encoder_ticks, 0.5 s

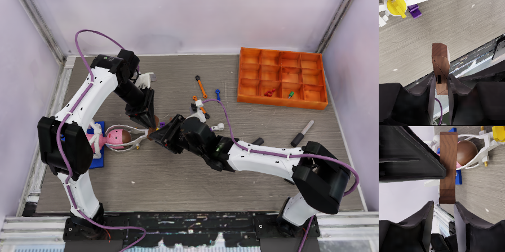R joints 57 91 53 13 7 79, 243 103 179, 59 70 -40, -7 -45 -89, 28. L joints -18 108 100 -77 28 -10, 295 123 174, -8 -47 -88, -12 -87 48, 16. Camera -162 -9 962, 49 1 -87, -1 -100 -2
2699,3078,2652,2197,2130,2947,28,1847,3281,3186,1168,2367,1933,16

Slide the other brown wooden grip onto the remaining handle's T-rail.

2707,3025,2620,2171,2139,2952,28,1849,3280,3186,1167,2360,1937,0
